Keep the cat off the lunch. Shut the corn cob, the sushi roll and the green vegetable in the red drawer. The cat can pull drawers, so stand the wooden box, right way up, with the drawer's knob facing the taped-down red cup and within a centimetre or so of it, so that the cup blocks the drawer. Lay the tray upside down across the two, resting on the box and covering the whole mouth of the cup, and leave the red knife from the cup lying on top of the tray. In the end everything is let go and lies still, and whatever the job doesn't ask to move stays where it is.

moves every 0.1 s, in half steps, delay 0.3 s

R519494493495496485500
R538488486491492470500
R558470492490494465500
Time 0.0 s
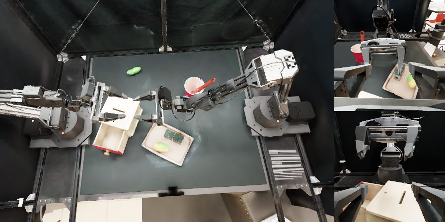C568 R463681326400499493507497400067 L460670323597525499500503600067

R569464497491496463500
R577474507492502461500 L516524513507496512495
R582478513495506463500 L531548522511490524495
R563484513498504475500 L532542524512490522500
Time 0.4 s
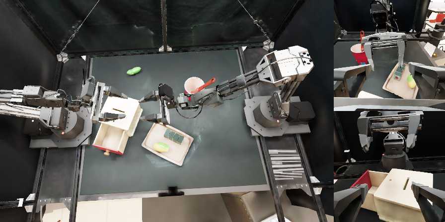C568 R470681324402518489509490401067 L460670323597525499500503600067

R563486517498508477500 L531532518513494520500
R568490523499510476500 L532532521513494520500
R567488525499512476500 L531532522512494522500
R570490529500514478500 L527530520512494522500
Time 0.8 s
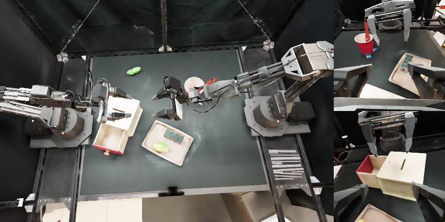C568 R483679326408538491503484401067 L464679327593538506495498600063

R574492534501516479500 L527528517509494523500
R576492537504516479500 L526530515506494523500
R575494539504518479500 L525528514505496522500
R574496541503522481500 L524526511506496523500
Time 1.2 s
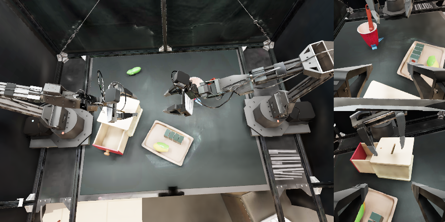C568 R495679331414552498492483402067 L468687332585551513493487599063

R575496542503522481500 L524524511507496522500
R551496528503514488500 L518510505504498512500
R549496527502514489500 L517512499503502514500
R557500533503518488500 L519514500504504517500
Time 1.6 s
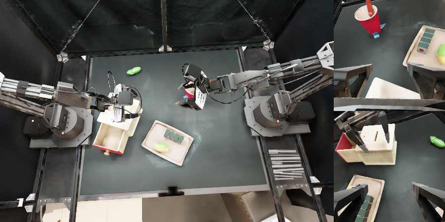C568 R509678338422562509478486404067 L470695335574564518493480598063

R569498540504522486500 L521518501504502519500
R551498531504516491500 L519508500501500513500
R523500515503508495500 L522514495502504518500
R506502506 L527524489503510528500
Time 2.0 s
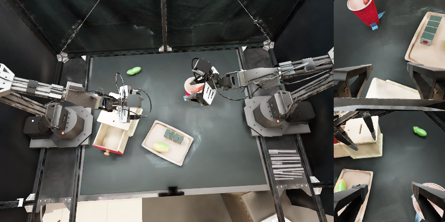C568 R519677344429568518466489407067 L472701336565573520497476597063

L530530476500514533500
L532528469494516534500
L536522459489520531500
L536518452484522528500
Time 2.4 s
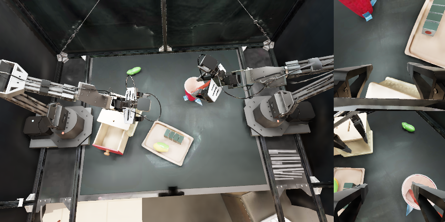C568 R524677347432569522461491409067 L474707335552583520506474596063

L538510446481522521500
L538502449483520515500
L534496455485518509500
L532488461488516504500
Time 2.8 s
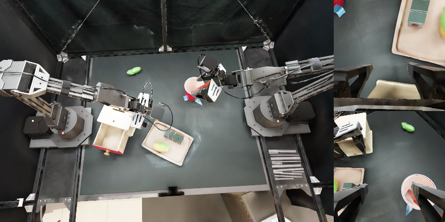C568 R524677347432569523461491408067 L478715329533594508525483595063

L528484468490512501500
L526482471491510499500
L524482475492510497500
L521482478493510496500
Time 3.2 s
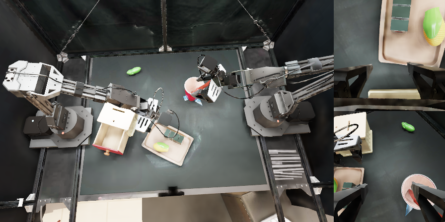C568 R524677347432570523461492408067 L481718322524597497536494593063

L521480478493508496500
L521478478493508496500
L519478481493508496500
L516478487496506495500
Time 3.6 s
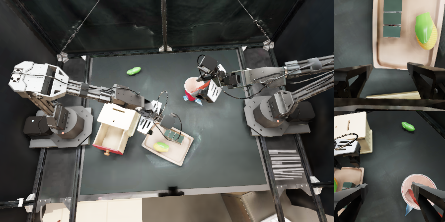C568 R524677347432570523461492408067 L483718319521597492541499591062

L515478491497502493500
L513478494500502493500
L513478494500500493500
L513476494500502493500
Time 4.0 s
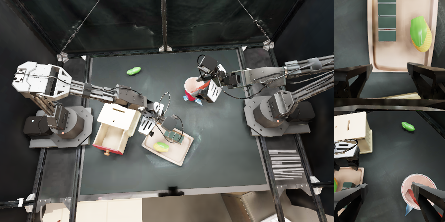C568 R524677347432570523461492408067 L484718317519597488544503590062

L513476494498502492500
L510480495499500494500
L508484498
L506486499
L503490499
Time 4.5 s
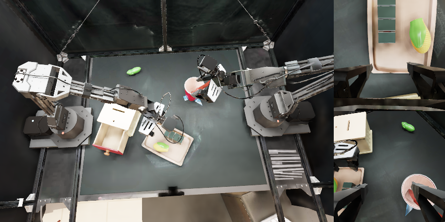C568 R524677347432570523461492408067 L485718316520597488544502590062

L503494499
hold
hold
hold
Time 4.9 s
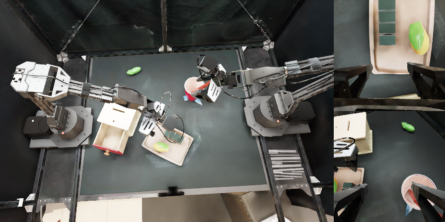C568 R524677347432570523461492408067 L486716316522597487544502590062

L525506488504500505500
L550512475505500510500
L565522463506502516500
L545520475506502513500
L544528476506502513500
L551538476506500513500
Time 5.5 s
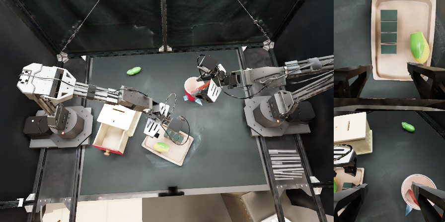C568 R524677347432570523461492408067 L492715314520598489543501590062

L547540476506502513500
L525546483503502509500
L509554494
L502550501
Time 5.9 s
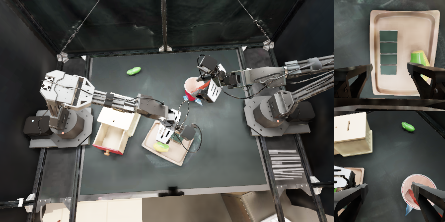C568 R524677347432570523461492408067 L501719309513599493543501590062

L499542502
L496530502
L491522503
L491516503
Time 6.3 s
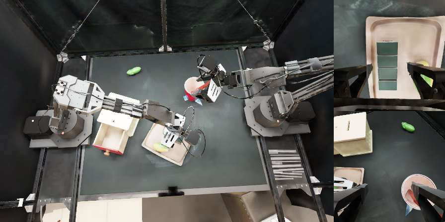C568 R524677347432570523461492408067 L505726307511599493544501590062

L489516502
L489516502502500504460
L489516502502500504460
L492512502501500503471
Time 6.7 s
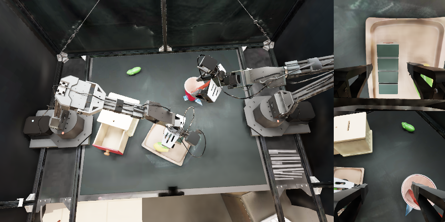C568 R524677347432570523461492408067 L505727307511599493544501590062

L496508499501500503484
L494508501501500503484
L496508499501500503484
L496508499
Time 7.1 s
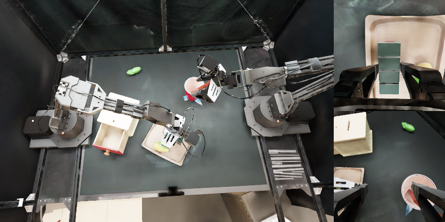C568 R524677347432570523461492408067 L504728308511599494544501590036

L496508499
L496464499
L496420499
L473390497497498501490
L458368494493496493490
L442390493490494493490
L432420494491492496490
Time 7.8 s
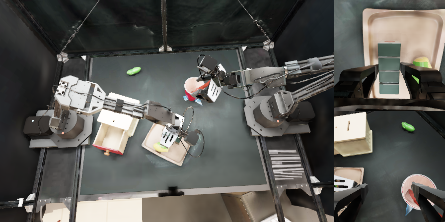C568 R524677347432570523461492408067 L501724308506600494544502590036

L431440496492492497490
L428448496494492498490
L424450496491492499490
L425454494491492499490
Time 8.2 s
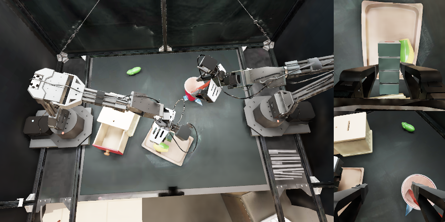C568 R524677347432570523461492408067 L491709307507599490540506591036

L423460493491492499490
L422466495491492499490
L422470495493494500490
L421476496492494502490
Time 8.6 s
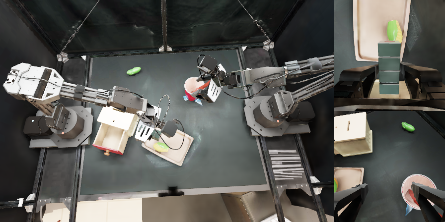C568 R524677347432570523461492408067 L478702306507599486536510593036

L420482495492494502490
L420484495492492502490
L418490494492492502490
L419494493492492502490
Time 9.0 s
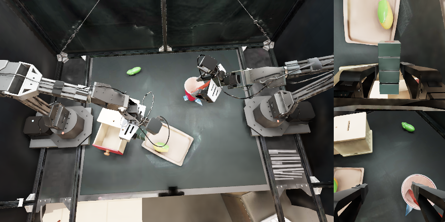C568 R524677347432570523461492408067 L464698305506598482532515594036

L425500494492494502490
L450500496494496501490
L459504497496496502490
L462504497496496502490
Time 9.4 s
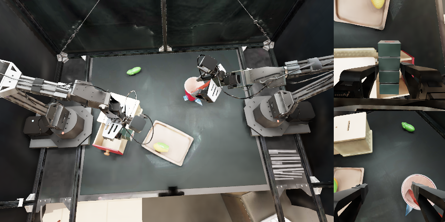C568 R524677347432570523461492408067 L449697304506597478528519594036

L463506498496496502490
L469506496496496502490
L475504498
L479504499496498502490
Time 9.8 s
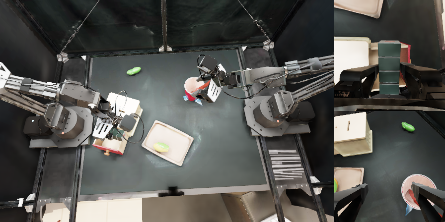C568 R524677347432570523461492408067 L441697303506597476525521594036

L482504498
L485504497
L485502497498498503490
L485502497
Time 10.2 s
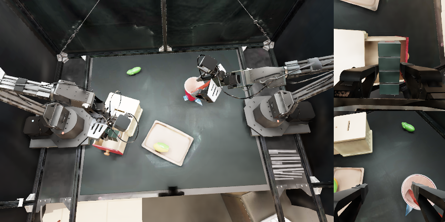C568 R524677347432570523461492408067 L437698303506597475524523594036

L491502499
L496502499
hold
hold
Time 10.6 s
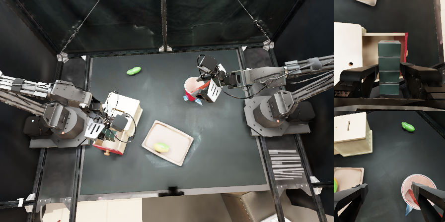C568 R524677347432570523461492408067 L434698303506596474523524594036

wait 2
L504502501
L508502498
L508530495
L507556490
L503552492
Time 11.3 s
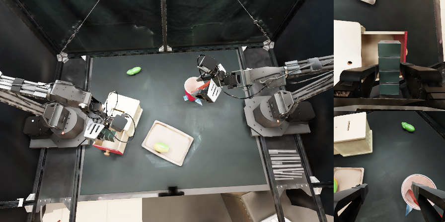C568 R524677347432570523461492408067 L434699303505596474523524594036

L498554492
L498562492
L498560492
L497548493
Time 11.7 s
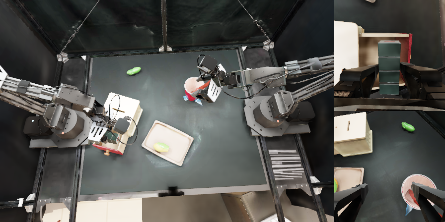C568 R524677347432570523461492408067 L434706302505596474521525595036

L496534495
L498528496
L497518498
L497510501
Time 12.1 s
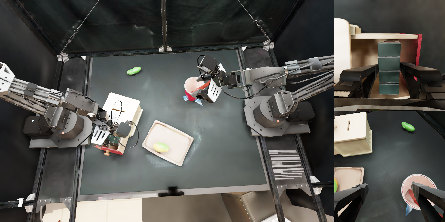C568 R524677347432570523461492408067 L434715300506596474521525595036

L499506502
L499506502
L497504501500502500514
L499502502500500500507
